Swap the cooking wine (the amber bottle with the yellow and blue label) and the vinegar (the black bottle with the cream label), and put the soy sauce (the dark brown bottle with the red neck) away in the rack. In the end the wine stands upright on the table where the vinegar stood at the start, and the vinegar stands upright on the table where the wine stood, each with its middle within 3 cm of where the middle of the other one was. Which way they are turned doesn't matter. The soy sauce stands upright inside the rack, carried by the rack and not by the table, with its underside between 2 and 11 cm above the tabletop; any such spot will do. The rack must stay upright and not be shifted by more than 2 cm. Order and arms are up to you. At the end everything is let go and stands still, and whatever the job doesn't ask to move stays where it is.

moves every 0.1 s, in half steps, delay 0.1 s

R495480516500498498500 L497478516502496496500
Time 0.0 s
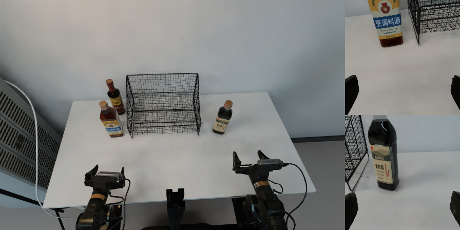C556 R575691329499528596600501500100 L432701321500543590599515493100

R490460531502494498500 L494458530503492492500
R480428561508490497500 L490422557509488487500
R474404584514488497500 L489394577515484481500
R466406610520488497500 L483390599525484484500
R463418624524490500500 L480398613531486488500
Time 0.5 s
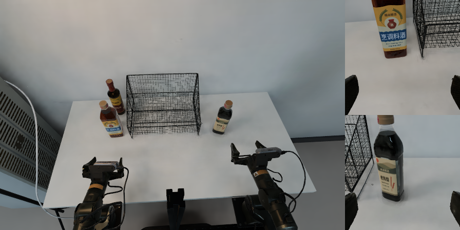C556 R572683338495529596600501505100 L431691329497542591599510499100

R461430628524490502500 L477406623534488494500
R461434626526492502500 L477408625536490497500
R465444604522492502500 L479410623536494499500
R470452584518494501500 L482412621536496500500
R482470551512496501500 L487426601532498500500
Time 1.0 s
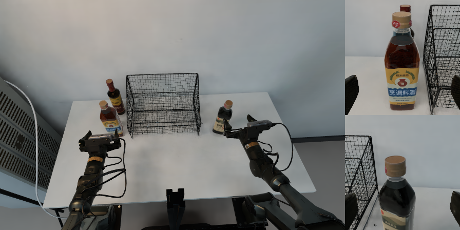C556 R566673362489518598599501511100 L426674353490524597599507508100

R490480525508498501500 L488440581526498500500
R495488510 L493462548516498499500
R496490506 L496476524510500499500
R496490506 L497488510
R498490506 L500492506
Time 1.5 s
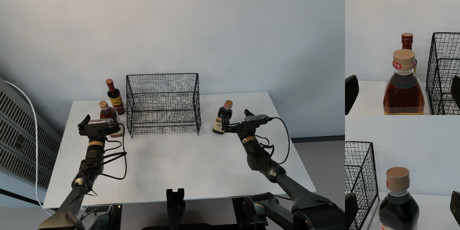C556 R564672367488516598599501512100 L425667365489513599599507510100

R498490506 L500492506
R500490506 L500492506
R500490506 L500492506
R500490506 L502492506
R500490506 L502492506
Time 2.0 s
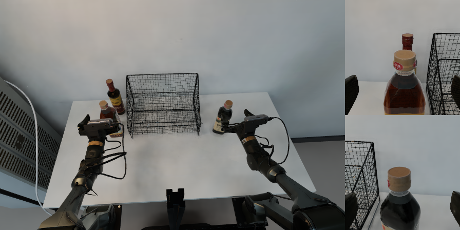C556 R564672367488516598599501512100 L424667365489513599599506510100

R500490506 L500492506
R500490506 L500492506
R500490504 L502492506
R500494502 L502492506
L502492506
L500492506
L500492506
R495500520500498500463 L498494528504500498462
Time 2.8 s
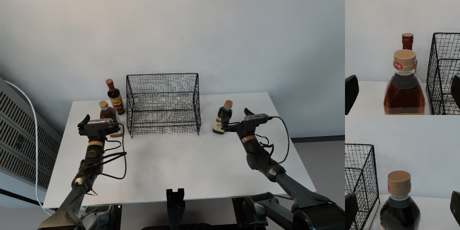C556 R564671367488515598599501512100 L424667365489513599599506510100

R489502537500498500463 L496494552504500498462
R484504553500498500476 L495494570504500498476
R480504557500496500495 L495494578504500498495
R482504553 L495494574
R485504547 L495494568
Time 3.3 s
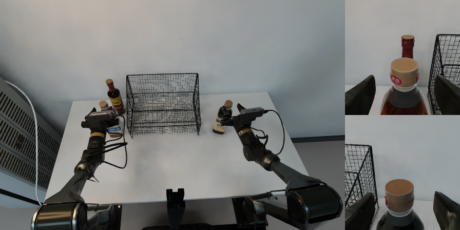C556 R562672376488515598599500513063 L423668376489514598599506510063

R488502527502498500460 L497494544504500498460
R491500513502498500460 L498492524504500498460
R496500502500498502460 L499492510504500498460
R498500500500498502468 L502490506504500500465
R498500500500500502468 L502490506506500500465
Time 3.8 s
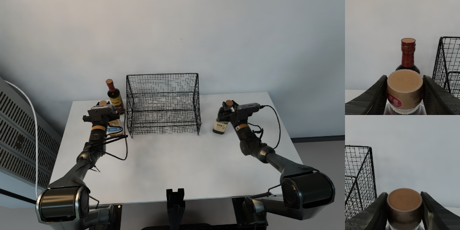C556 R560672381487515598599500514034 L423669382489514598599506510035

R498500500500500502468 L500490506506500500465
R498460502512500503490 L502446506520500499490
R500420504522500506490 L503400508536500500490
R506400500522502506490 L504370502536500502490
R514380497522504506490 L500340496538500503490
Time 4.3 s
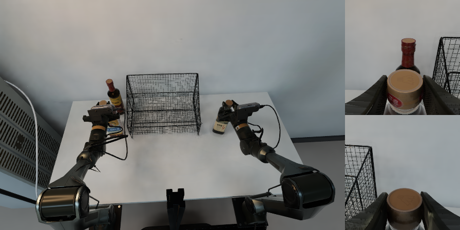C556 R560672381486516598599500514034 L423669382489514598599506510035

R547386487522512506490 L498340466536498502490
R577400481524520504490 L498344438540498503490
R606422475522530504490 L509362396542500503490
R616436470520534501490 L517388367538502503490
R619444466520536501490 L557406366534518502490
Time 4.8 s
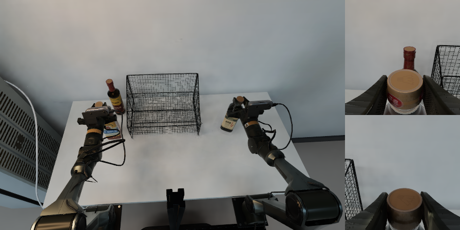C556 R572664379498514599600500502034 L423660371488513598599506511035

R623446464520536499490 L591414376532530500490
R623442464520538497490 L628410417534546498490
R623440464520538497490 L644400448536554495490
R609444467520534497490 L652392476537556491490
R598450471520532497490 L657386491539556489490
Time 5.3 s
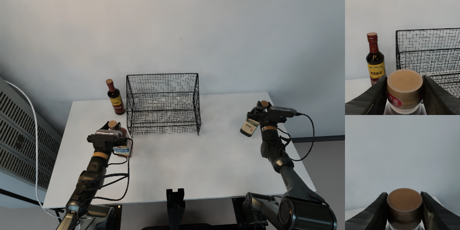C556 R596664373524515596597500475034 L444663352513516598599506486035

R564466478520520495490 L662384499539554487490
R537480487520512495490 L666380505539552483490
R516488495520506495490 L668376508539550481490
R508492499518502495490 L670372508538546477490
R504504498510502499490 L672372506536542474490
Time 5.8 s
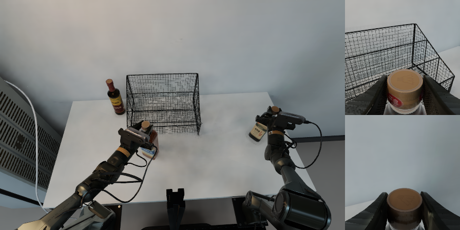C556 R606670370535516592593500464034 L478663352548517586587506450035

R504514496502502500490 L672372504534540472490
R504504496502502500530 L670370504532536470490
R502500496502500500529 L668370504530532468490
R502500496502500500524 L668366502530530468490
R502504496500502502505 L668364502530528466490
